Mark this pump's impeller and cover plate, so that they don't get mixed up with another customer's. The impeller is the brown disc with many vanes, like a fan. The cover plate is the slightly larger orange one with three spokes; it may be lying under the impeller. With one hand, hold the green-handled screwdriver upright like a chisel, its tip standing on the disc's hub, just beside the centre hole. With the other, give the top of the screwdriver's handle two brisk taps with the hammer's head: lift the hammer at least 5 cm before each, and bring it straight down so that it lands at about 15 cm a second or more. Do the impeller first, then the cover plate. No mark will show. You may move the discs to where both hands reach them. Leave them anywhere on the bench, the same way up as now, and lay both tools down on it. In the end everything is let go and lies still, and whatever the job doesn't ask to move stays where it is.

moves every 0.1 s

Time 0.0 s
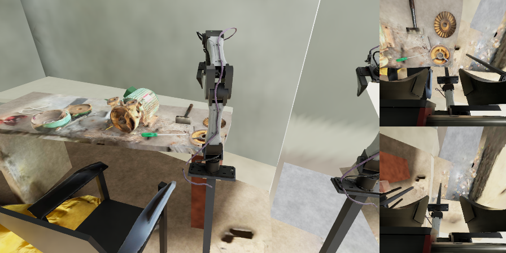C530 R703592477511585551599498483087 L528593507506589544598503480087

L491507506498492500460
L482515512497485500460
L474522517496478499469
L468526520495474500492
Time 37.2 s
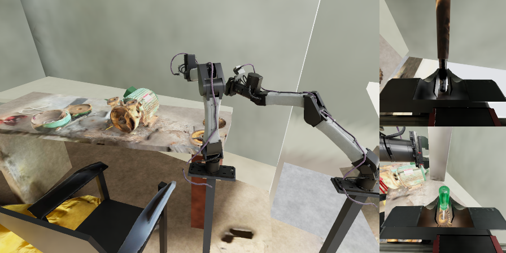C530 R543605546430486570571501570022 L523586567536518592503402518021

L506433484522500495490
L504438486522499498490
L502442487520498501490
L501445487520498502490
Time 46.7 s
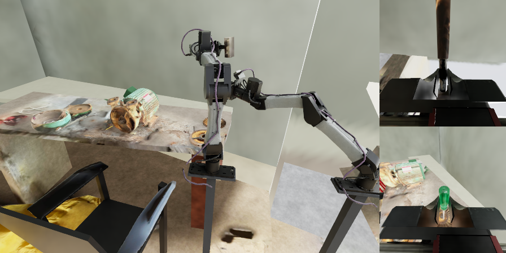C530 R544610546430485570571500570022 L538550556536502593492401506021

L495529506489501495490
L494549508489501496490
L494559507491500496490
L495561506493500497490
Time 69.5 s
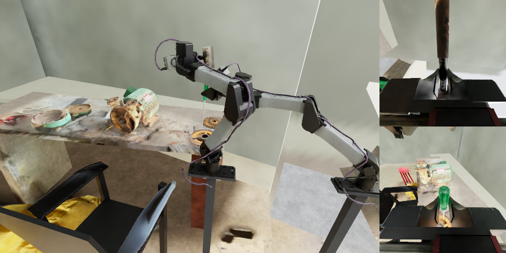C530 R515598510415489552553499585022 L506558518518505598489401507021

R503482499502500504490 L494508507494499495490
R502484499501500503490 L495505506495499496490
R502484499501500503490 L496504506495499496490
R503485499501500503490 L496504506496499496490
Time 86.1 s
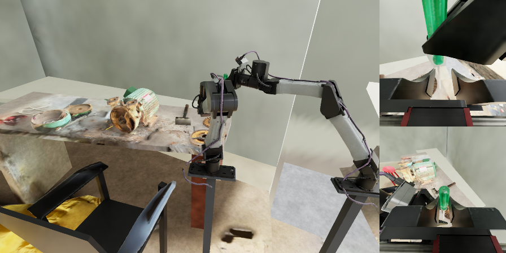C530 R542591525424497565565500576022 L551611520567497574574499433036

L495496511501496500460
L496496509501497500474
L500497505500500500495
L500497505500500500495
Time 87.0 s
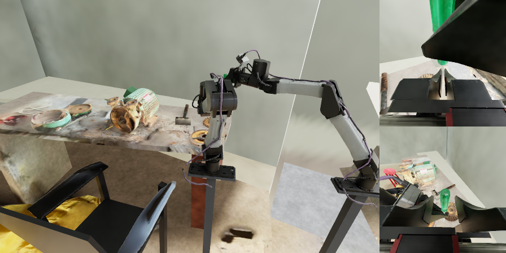C530 R542588525424494565565500576060 L550611523564497576576499436005

R500510500498500498500 L499495503
R500511500497500497500 L500496502
R500511500497500497500 L499496502
R510510491497500497500 L499496502
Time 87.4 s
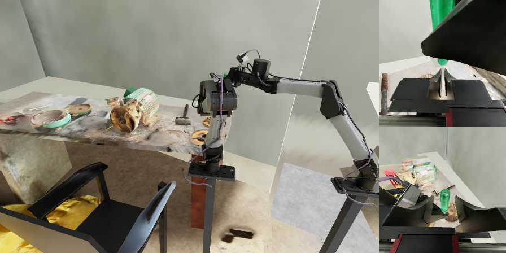C530 R542587525424493565565500576060 L550611523564497576576499436005

R520509482497499497500 L500496502
R529509474497500496500 L486496510500493501495
R532505473498500498500 L473496518500486501495
R531507474 L462497525497480500495
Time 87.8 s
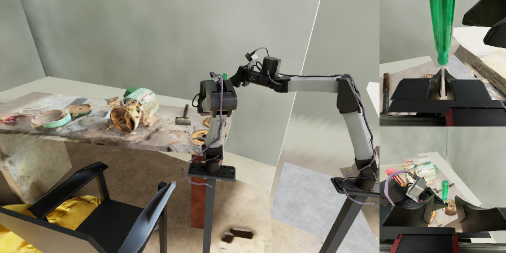C530 R552583517424493565565500576060 L549610524562497578578499438005

R529514475497500497500 L453500530494476500495
R528520476496500496500 L449503533488476499495
R528523476496500495500 L449505533484476499495
R518525484496500495500 L450510530480478499495
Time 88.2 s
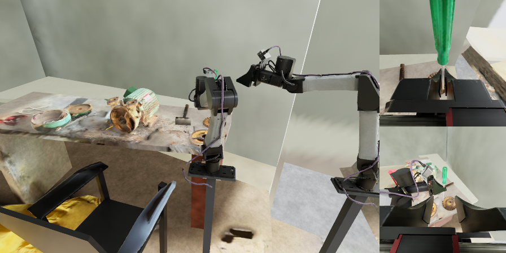C530 R562579509424491565565500576060 L537608534545503589589494455005

R508525493496500495500 L451516526476479498495
R500528500495500495500 L451524521474479498495
R498536501494500493500 L451529517472479498495
R498537502494500493500 L452532510472480498495
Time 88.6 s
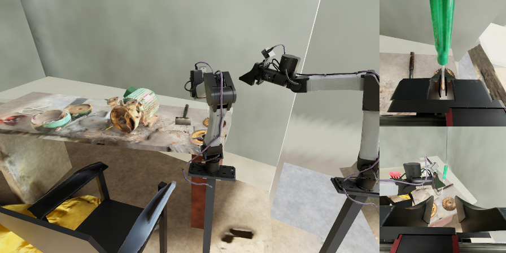C530 R563577507424488564565500576060 L525611543530522593595484474005

R498537502494500493500 L452532506472481499495
R498537501494500493500 L453532500472481499495
R498537501494500493500 L454531496472482499495
R498537502494500493500 L456532490472483500495
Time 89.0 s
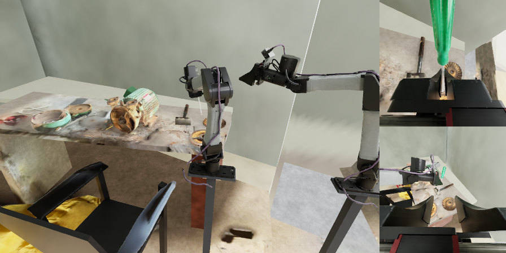C530 R563577507424488564565500576060 L512618546515545588597478495005

R498535501494500493500 L456532486472483500495
R498535501494500493500 L459533480472484500495
R498535501494500493500 L460532477471485500495
R498535501494500493500 L462531472471486500495
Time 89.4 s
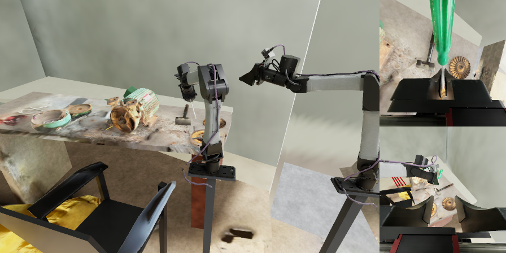C530 R563578507424489564565500576060 L501626544503565576597479515005

R498535501494500493500 L463529469471486500495
R498532501494500493500 L465529463470487500495
R498525502495500495500 L467528460469487500495
R497520502496500496500 L469527455469488499495
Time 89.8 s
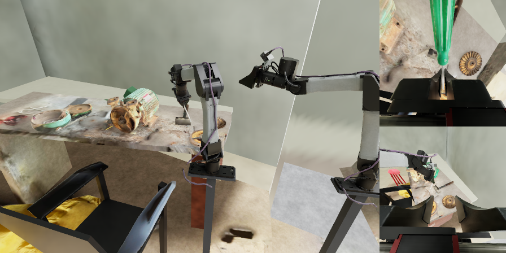C530 R563581507424491565565500576060 L490633538495582557594484531005

R497520502496500496500 L472526451468489499495
R497520502496500496500 L475526447467490498495
R497520502496500496500 L477525445467491498495
R497520502496500496500 L480527445468492497495
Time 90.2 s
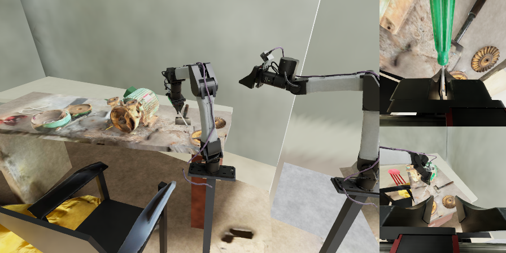C530 R563581507424492565565500576060 L483640529492594534590492543005

R498519502496500496500 L483529445468493497495
R498518502496500496500 L488533453471494496495
R498515502497500497500 L492536459474496495495
R497513502498500497500 L496537468479498495495
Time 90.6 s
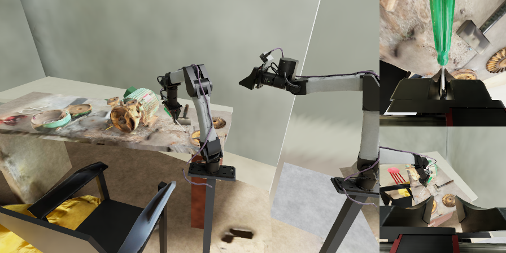C530 R564583507424493565565500576060 L479651521493599513588500548005

R497513502498500497500 L497533474483498495495
R497512502498500498500 L499529478486499496495
R497512502498500498500 L499521480488499497495
R497512502498500498500 L499519481490499497495
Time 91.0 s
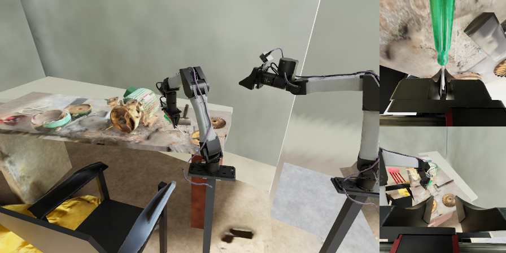C530 R564583507424494565565500576060 L479658519496600505587501549005

R497512502498500498500 L498518482492499498495
R497512502498500498500 L499519482493499498495
R498510501 L499517481493499498495
R499507501 L500518480492499498495
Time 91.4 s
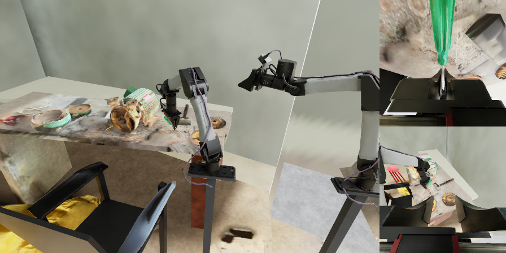C530 R563586508424496565565500576060 L478661519496600505587501549005

L500518481492499498495
L500519480492499498495
L501520480491499497495
L501519479491499497495
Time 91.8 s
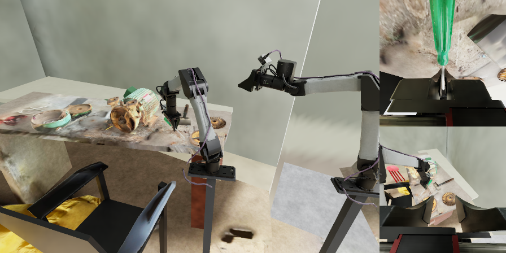C530 R563586508424496565565500576060 L478663519496600505587501549005

L501516480491499498495
L501513479492499498495
L501511479492499498495
L501510479492499498495
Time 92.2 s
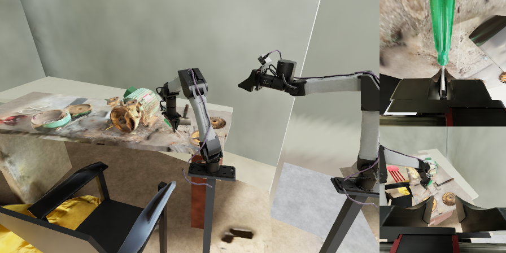C530 R563586508424496565565500576060 L478665519496600505587501549005

L501509479492499498495
L501509479492499497495
L501509478491499497495
L502509478491499497495
L502509479491499497495
L501509479492499498495
L501509480492499498495
L501509479492499498495
L502509479491499497495
L502509478491499497495
L502509479492499497495
L501509479492499498495
L501509479492499498495
L502509478491499497495
L502508479491499497495
L502508479491499497495
L501508479492499498495
L501508480492499498495
L501508480492499498495
L501508479492499498495
L501508479492499498495
L502508479492499497525
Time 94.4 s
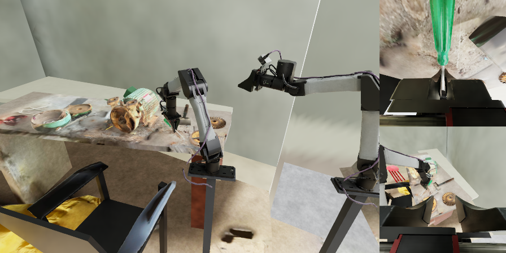C530 R563586508424496565565500576060 L478665520496600505587501549007

L502508479491499497525
L502508479491499497520
L502508479492499497500
L502508479492499497500
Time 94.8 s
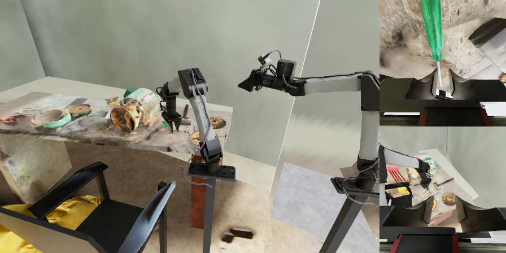C530 R563586508424496565565500576060 L478665520495600506587501549029

L502508479491499497500
L502508479491499497500
L502496479492499497500
L502483479492499497500
L502471479493499498500
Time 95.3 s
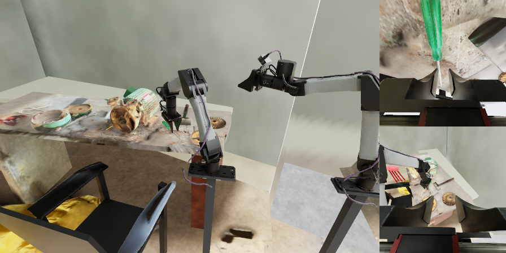C530 R563586508424496565565500576060 L478663520495600506587501549029

L501461479494499499500
L502455478497499500500
L503450477499499502500
L503449477501499503500
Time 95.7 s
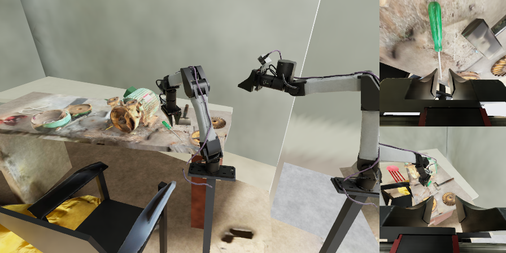C530 R563586508424496565565500576060 L477652520493599510587501549029

L502451478502499503500
L502466478
L502480479496499500500
L502491479494499499500
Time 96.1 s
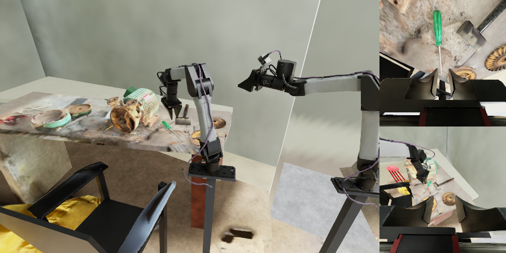C530 R563586508424496565565500576060 L477643520489598516587502549029

L502495479493499498500
L501495480493499499500
L501495480494499499500
L501495481494499499500
L501495481494499499500
L501495481494499499500
L501495481494499499500
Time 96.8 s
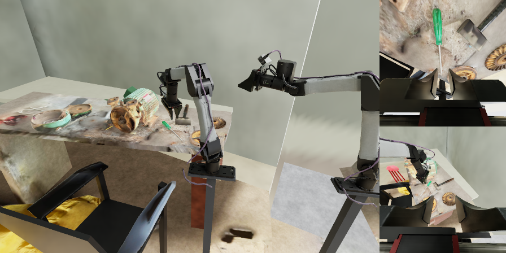C530 R563586508424496565565500576060 L478643520490598515587502549029

L501495481494499499500
L500495482495499499500
L500495486496499499500
L501496491
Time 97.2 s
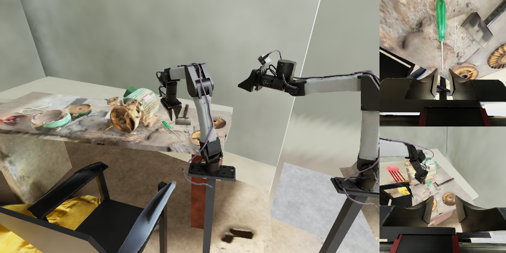C530 R563586508424496565565500576060 L477642516490599512587503550029

L502497494
L502497496
L501498496
L501498497
L501498497
L501497497
L501497497
L501498497
L501497497
L501497497
L501498497
L501498497
L501498497
L501498497
L501497497
L501498497
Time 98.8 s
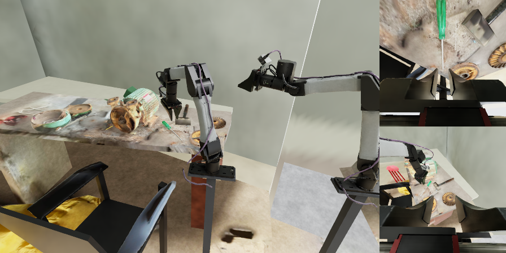C530 R563586508424496565565500576060 L478642516491599511587503550029

L501498498
hold
hold
hold
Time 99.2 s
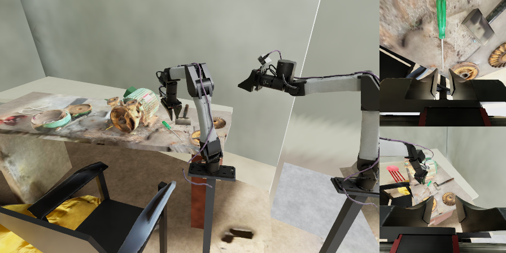C530 R563586508424496565565500576060 L478642515491599511587503550029

hold
hold
hold
hold
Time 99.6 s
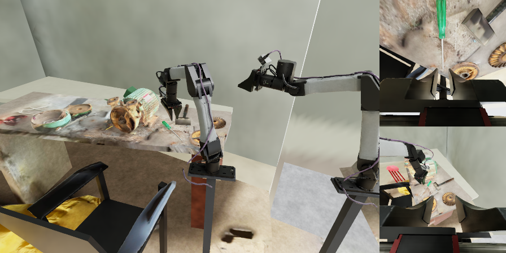C530 R563586508424496565565500576060 L478642515491599511587503550029

done
